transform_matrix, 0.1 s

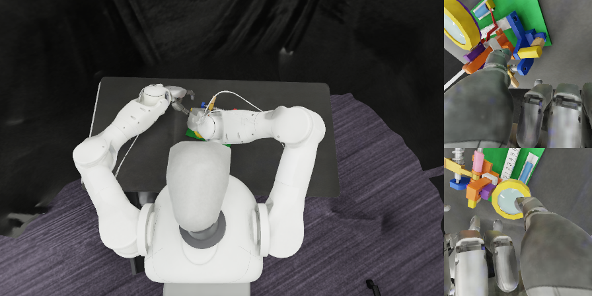R 426 20 166, 32 -21 -93, -58 -82 -1, 38, tips -41 -76 198, -38 -122 197, -17 -77 100, 3 -78 93, 23 -84 83. L 547 84 112, -16 -34 -93, 99 -11 -13, 65, tips -52 59 201, -51 136 201, -20 75 101, 1 77 96, 18 80 85. Camera -9 -42 1240, 30 -2 -95, -2 -100 1
right matrix: 0.752 -0.579 0.315 0.426 -0.539 -0.815 -0.212 0.020 0.380 -0.011 -0.925 0.166; gripper: 0.038; thumb: -0.041 -0.076 0.198; index: -0.038 -0.122 0.197; middle: -0.017 -0.077 0.100; ring: 0.003 -0.078 0.093; little: 0.023 -0.084 0.083
left matrix: 0.057 0.986 -0.157 0.547 0.934 -0.108 -0.341 0.084 -0.353 -0.127 -0.927 0.112; gripper: 0.065; thumb: -0.052 0.059 0.201; index: -0.051 0.136 0.201; middle: -0.020 0.075 0.101; ring: 0.001 0.077 0.096; little: 0.018 0.080 0.085

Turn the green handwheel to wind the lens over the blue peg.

right matrix: 0.751 -0.594 0.288 0.426 -0.556 -0.805 -0.207 0.018 0.355 -0.005 -0.935 0.179; gripper: 0.033; thumb: -0.040 -0.078 0.197; index: -0.038 -0.120 0.197
left matrix: 0.059 0.986 -0.158 0.547 0.934 -0.110 -0.341 0.084 -0.353 -0.127 -0.927 0.112; gripper: 0.068; thumb: -0.052 0.060 0.201
